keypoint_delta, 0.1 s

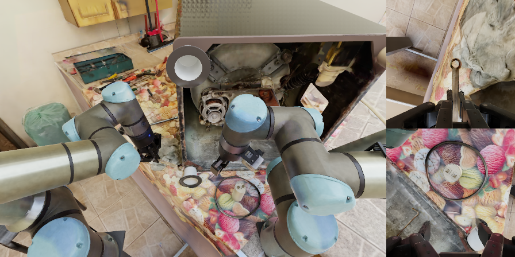R 109 534 349, -1 97 22, -69 16 -71, 72. L -144 575 400, 20 98 0, 43 -9 90, 10. Camera 717, 0 72 70, 100 0 0

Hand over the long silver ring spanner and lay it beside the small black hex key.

R518482501442509495499494465 L553494444500498499518496514
